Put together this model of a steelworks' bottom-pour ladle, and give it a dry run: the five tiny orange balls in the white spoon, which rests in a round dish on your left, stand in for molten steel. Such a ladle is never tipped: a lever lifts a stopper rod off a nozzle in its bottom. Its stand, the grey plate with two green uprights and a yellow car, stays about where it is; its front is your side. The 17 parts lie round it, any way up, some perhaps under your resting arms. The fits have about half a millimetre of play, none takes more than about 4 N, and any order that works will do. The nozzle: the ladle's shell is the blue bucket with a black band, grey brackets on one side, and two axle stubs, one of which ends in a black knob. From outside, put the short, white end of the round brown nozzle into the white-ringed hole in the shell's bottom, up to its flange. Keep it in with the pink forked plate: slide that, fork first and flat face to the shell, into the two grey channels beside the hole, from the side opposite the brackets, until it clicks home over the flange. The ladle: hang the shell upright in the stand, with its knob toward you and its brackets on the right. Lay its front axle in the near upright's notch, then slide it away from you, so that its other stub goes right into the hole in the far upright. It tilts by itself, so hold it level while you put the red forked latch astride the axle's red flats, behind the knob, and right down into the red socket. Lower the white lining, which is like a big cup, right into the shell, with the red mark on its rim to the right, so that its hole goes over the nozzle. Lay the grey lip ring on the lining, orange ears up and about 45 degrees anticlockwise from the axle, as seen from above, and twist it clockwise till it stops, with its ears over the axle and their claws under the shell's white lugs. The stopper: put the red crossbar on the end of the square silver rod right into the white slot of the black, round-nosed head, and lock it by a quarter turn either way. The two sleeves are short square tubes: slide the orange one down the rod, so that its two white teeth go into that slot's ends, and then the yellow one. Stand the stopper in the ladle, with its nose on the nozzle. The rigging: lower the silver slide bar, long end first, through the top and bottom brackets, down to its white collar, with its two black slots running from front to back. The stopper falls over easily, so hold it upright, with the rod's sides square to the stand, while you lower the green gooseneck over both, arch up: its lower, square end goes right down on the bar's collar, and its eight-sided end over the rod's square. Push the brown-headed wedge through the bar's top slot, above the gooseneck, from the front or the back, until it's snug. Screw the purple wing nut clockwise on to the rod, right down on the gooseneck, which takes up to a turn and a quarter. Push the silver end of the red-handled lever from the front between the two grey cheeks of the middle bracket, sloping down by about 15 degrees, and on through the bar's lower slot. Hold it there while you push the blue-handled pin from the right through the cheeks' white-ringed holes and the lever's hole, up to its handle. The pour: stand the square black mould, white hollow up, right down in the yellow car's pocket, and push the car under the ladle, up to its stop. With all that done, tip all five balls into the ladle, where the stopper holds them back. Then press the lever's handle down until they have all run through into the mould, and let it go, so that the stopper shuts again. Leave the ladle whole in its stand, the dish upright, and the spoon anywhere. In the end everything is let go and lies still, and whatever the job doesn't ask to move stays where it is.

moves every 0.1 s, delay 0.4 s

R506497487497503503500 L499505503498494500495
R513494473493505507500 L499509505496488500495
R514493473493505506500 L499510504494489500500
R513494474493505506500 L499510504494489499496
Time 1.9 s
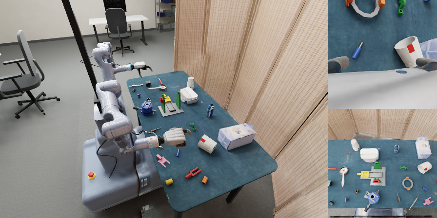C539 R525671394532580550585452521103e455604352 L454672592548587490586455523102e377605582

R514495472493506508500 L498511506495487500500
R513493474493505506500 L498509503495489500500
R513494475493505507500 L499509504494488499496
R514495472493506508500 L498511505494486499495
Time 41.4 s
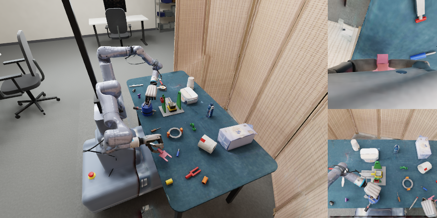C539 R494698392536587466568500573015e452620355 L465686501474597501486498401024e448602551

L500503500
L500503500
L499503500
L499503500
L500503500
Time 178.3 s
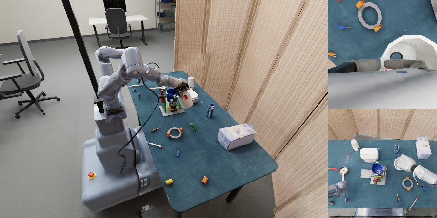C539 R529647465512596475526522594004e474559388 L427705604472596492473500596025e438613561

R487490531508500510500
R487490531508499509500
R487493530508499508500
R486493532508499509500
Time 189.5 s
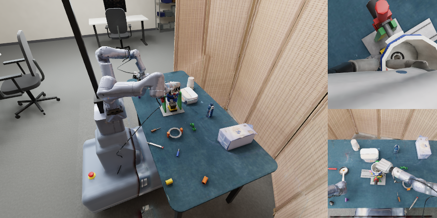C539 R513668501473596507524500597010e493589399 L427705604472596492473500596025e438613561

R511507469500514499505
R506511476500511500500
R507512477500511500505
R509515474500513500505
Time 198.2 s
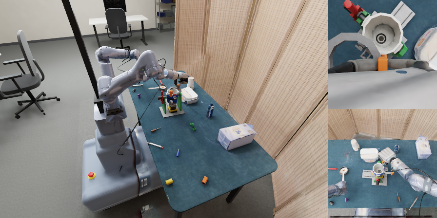C539 R525650503477597512554502584013e488570411 L427705604472596492473500596026e438613561

R496501517501498499492
R497501511
R499503508
R499505507500499499492
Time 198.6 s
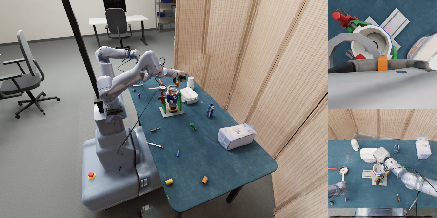C539 R523651512478597512550500587013e489572417 L427705604472596492473500596026e438613561

R498506506
R498504506
R499504505501499500492
R499505506
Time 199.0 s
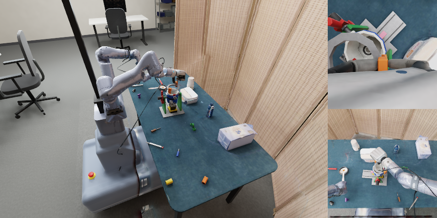C539 R522652516479597512548500587013e489574420 L427705604472596492473500596026e438613561

R499504504
R499501503
hold
hold
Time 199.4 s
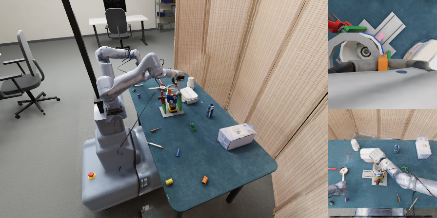C539 R522655518479597512547499588013e490577422 L427705604472596492473500596026e438613561

hold
hold
hold
hold
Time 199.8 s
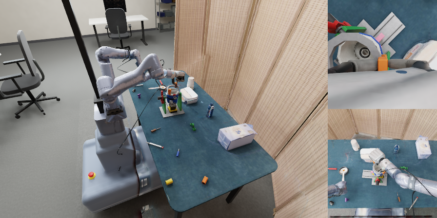C539 R521655518479597512547499588013e490578422 L427705604472596492473500596026e438613561

hold
R500503502500500501492
R500506503501501502492
R499505502
R500503500
R501502500
R500504500
R500504500
R500503499
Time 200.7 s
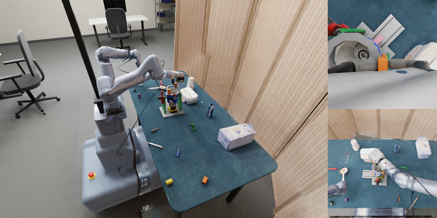C539 R521657519477596513548499588013e491579423 L427705604472596492473500596026e438613561

R500503499
R500505500
R499507500
R500506500
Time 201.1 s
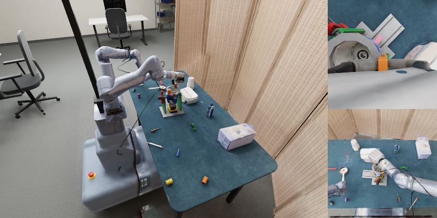C539 R521658519477596514548499588013e491581423 L427705604472596492473500596026e438613561

R501504500
R501503500
R500503499
R500503499
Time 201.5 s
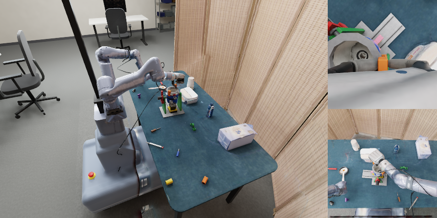C539 R521660519477596513548499588013e492582423 L427705604472596492473500596026e438613561

R500503500
R499503500
R500503500
R500503499
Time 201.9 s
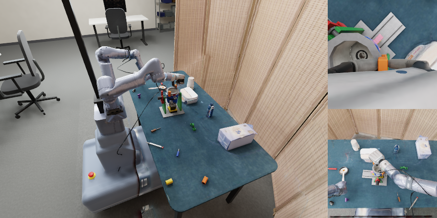C539 R521661519477596514548499588013e492583423 L427705604472596492473500596026e438613561

R500503499
hold
hold
hold
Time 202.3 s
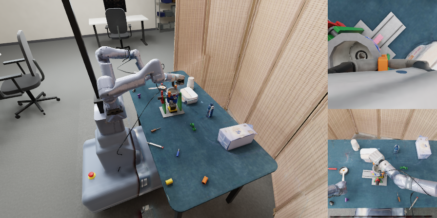C539 R521662519477596514548499588013e492584423 L427705604472596492473500596026e438613561

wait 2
R502501499499505501492
R503500498499510501492
R504500496500513500492
R505500496500514499492
R505500496500513500492
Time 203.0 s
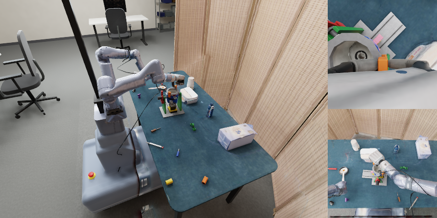C539 R522663519477596514549499587013e492585424 L427705604472596492473500596026e438613561

R504500496500512500492
R503500496500510500492
R502500497499508500492
R502500497500507500492
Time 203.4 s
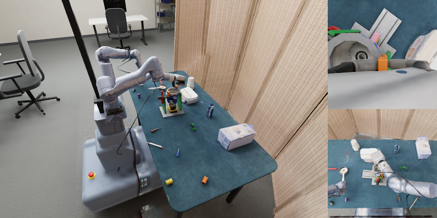C539 R523663518480596518564499577013e490583429 L427705604472596492473500596026e438613561

R502500498500507500492
R502500497500507500492
R501500497500506500492
R502500497500506500492
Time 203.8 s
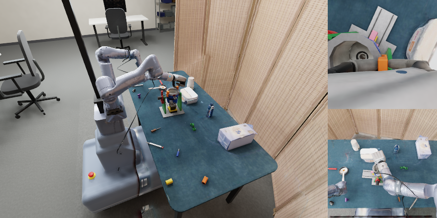C539 R525663517482596520574499568013e489583434 L427705604472596492473500596026e438613561

R502500497499507500492
R502500497499509500492
R502500496500510500492
R502500495500511500492
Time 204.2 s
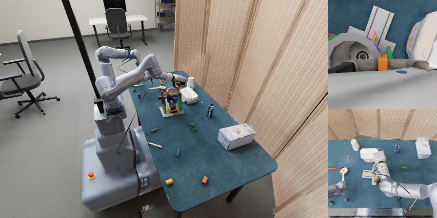C539 R525663516484596522579499561013e487584437 L427705604472596492473500596026e438613561

R502500495500512500492
R502501495500511500492
R501500495500510500492
R501500495500509500492
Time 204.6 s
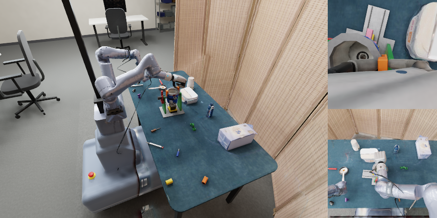C539 R526663515487596524587499550013e485585442 L427705604472596492473500596026e438613561

R501501496500508500492
R501500497499506500492
R500500497499505501492
R500500497500505501492
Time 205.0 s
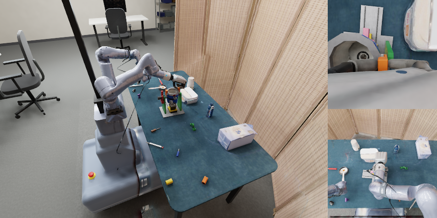C539 R527663513491596525593499537013e483586447 L427705604472596492473500596026e438613561

R500500497500506500492
R500500497500506500492
R500500500500500500492
R500500500500500500492
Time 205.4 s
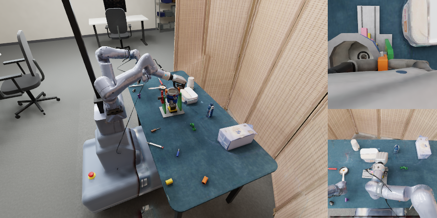C539 R528663512493596526596499529013e481588450 L427705604472596492473500596026e438613561

hold
hold
hold
hold
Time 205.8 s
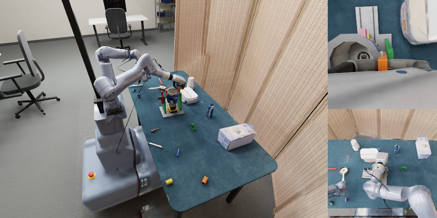C539 R528663512494596526597499525013e480589452 L427705604472596492473500596026e438613561

R500500500500500500514
hold
R500500500500500500496
R500500500500500500493
hold
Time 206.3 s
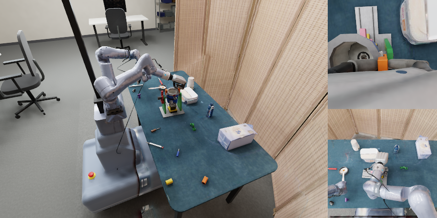C539 R528663512494596527597499524013e480589452 L427705604472596492473500596026e438613561

hold
hold
hold
hold
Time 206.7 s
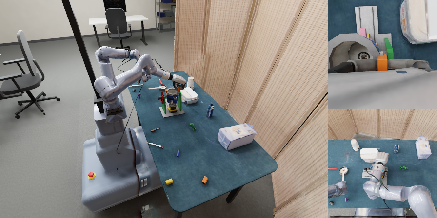C539 R528663512494596526597499524014e480589452 L427705604472596492473500596026e438613561

hold
R500500500500500500511
R500500500500500500511
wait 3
R500491500
R500483500
R499470500500499500500
R497462500499498500500
R493452500496494500509
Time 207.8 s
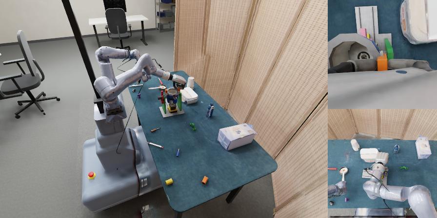C539 R528662511494596526597499524015e480588451 L427705604472596492473500596026e438613561

R487448499492490501509
R486445499492489501511
R485446500493489501508
R485447500493489502507
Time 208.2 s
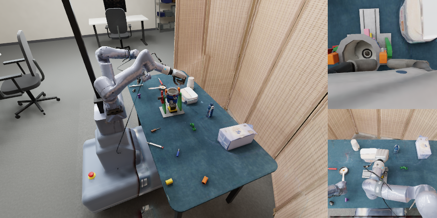C539 R527650511493597523596500528016e480581448 L427705604472596492473500596026e438613561

R485446500493489502506
R485446500493489502500
R484446500493489502500
R490469501497494501500
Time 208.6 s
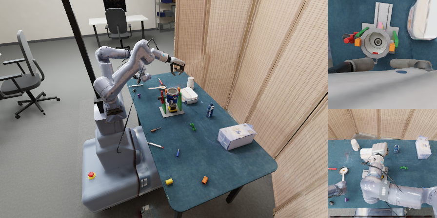C539 R521628510490599507590506543025e477568443 L427705604472596492473500596026e438613561

R496491501
hold
hold
hold
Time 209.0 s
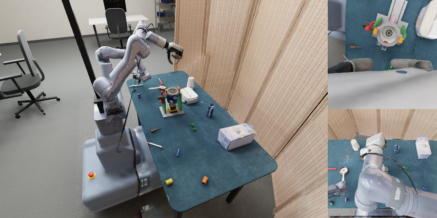C539 R516607509489599494582513556027e473560439 L427705604472596492473500596026e438613561

hold
L498507499
L497512498
L497511498
L498509499
L497508500
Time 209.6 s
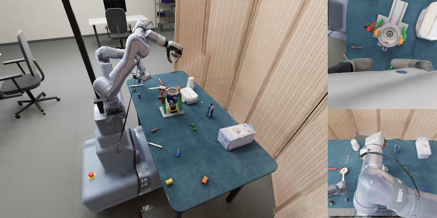C539 R515606509489599494582513556027e472559439 L427705604472596492473500596027e438614561

L497508500
L498507500
L498507500
L498506500
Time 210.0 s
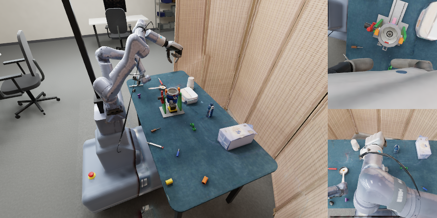C539 R515606509489599494582513556027e472559439 L426709604472596492473500596027e438617560

L499503500
hold
L500501501500500501487
L500502501500500501487
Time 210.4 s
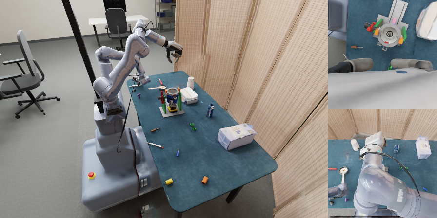C539 R515606509489599494582513556028e472559439 L425712603472596492473500596027e437620559

L499502500501500500490
L499502500500500500495
L499501500500500500489
L499500500500500500490
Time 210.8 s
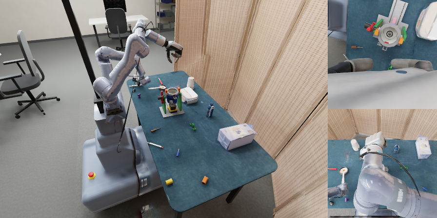C539 R515606509489599494582513556028e472559439 L425712603472596492473500596023e437620559

L500500500500500500492
L500500500500500500492
L500500500500500500492
hold
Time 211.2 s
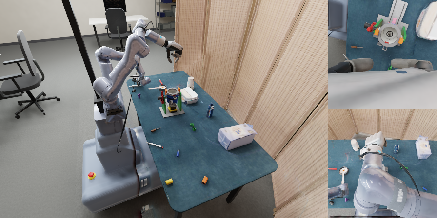C539 R515606509489599494582513556028e472559439 L425713603472596492473500596014e437621559

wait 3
L500493500
L500485500
L501480501
L501480501
L501488500
L501495500
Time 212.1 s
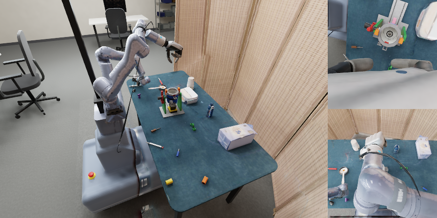C539 R515606509489599494582513556028e472559439 L425711603472596492473500596013e437619560

hold
hold
hold
L502499500500501501492e501500499
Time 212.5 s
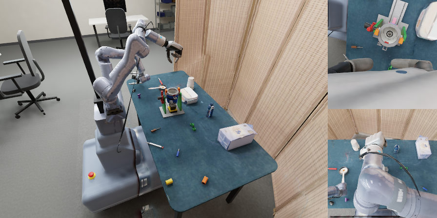C539 R515606509489599494582513556028e472559439 L425706604472596492473500596013e438614562

L503498502500503502492e500500499
L506497504500506503492e500501499
L509496506500510505492e500502499
L513496507501514506492e500503498
L516495507501517508492e500504498
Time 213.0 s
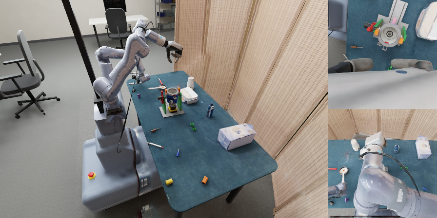C539 R515606509489599494582513556028e472559439 L425705604471595492474500596013e438614562

L519493507502519509492e500504498
L524492507503520509492e500504497
L528492505503522510492e500505497
L534491503503524510492e500504497
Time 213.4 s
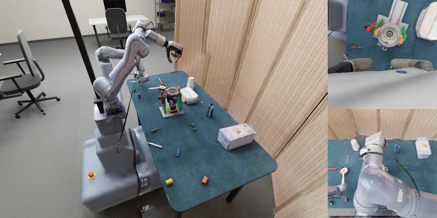C539 R515606509489599494582513556028e472559439 L430704606463593498489498599013e438615561

L538490500504526511493e500505497
L542489495506527510493e500506496
L545488490507528509493e500507496
L547487484508528508493e500506496
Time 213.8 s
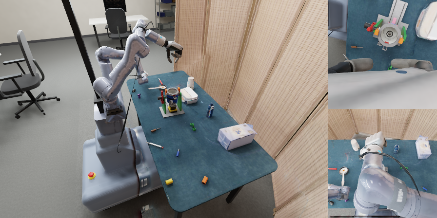C539 R515606509489599494582513556028e472559439 L440700609452587514520495598013e438616560

L549486479509528507493e500506496
L549484472509528506493e500506496
L549482466509528503493e500505497
L548480461510527501493e500506496
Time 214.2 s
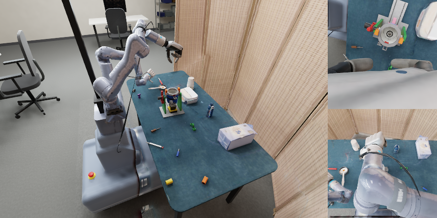C539 R515606509489599494582513556028e472559439 L458695607450577541557493582013e438618559

L544478456511526500493e500507496
L540476452510525498493e499506496
L535474450509524496493e499505497
L529472449509522494493e500506496
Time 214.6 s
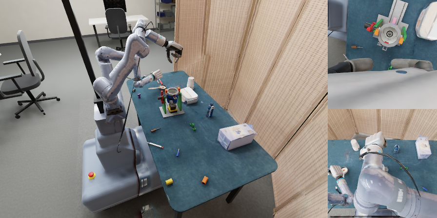C539 R515606509489599494582513556028e472559439 L478687596467566568585489552013e439620557

L523470448508520493493e500506496
L518469449508518492493e499506496
L514468452507517491493e499505496
L508469455505515491493e499505497
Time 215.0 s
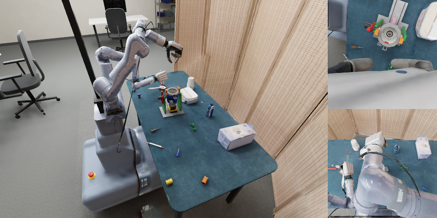C539 R515606509489599494582513556028e472559439 L495677577496554584597481517013e439623556

L504469459504513490493e499505497
L501471463503511490493e500505496
L498473469503509491493e500504497
L496476473502507492493e500503497
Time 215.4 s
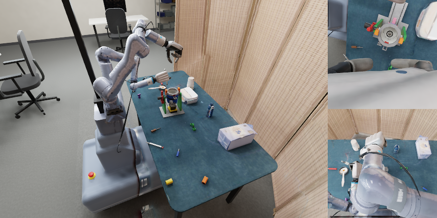C539 R515606509489599494582513556028e472559439 L502664557523543588595470489013e439625554

L496479478501506493493e500503498
L497483483500505494493e500502499
L497488488501503496493e500501499
L497493493501502498493e500501499
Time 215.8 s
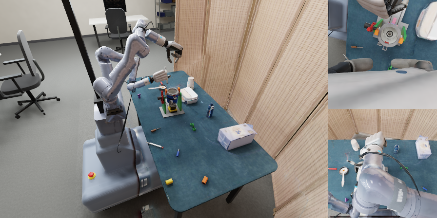C539 R515606509489599494582513556028e472559439 L503652543541534585588460474013e438626553

L499497497e500500500
hold
hold
hold
